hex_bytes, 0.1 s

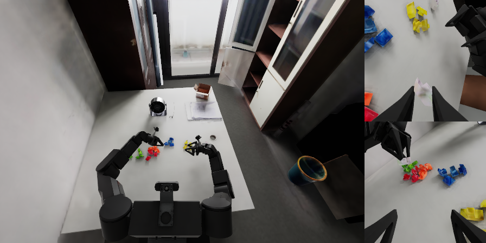R 53 1048 600, -93 28 23, 34 47 82, 70. L -146 1032 614, 80 58 -11, 48 -75 -46, 23. Camera 1158, 1 77 63, 100 -1 0

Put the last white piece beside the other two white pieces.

8157D885A8288818234AC82382E8347A6831790D27
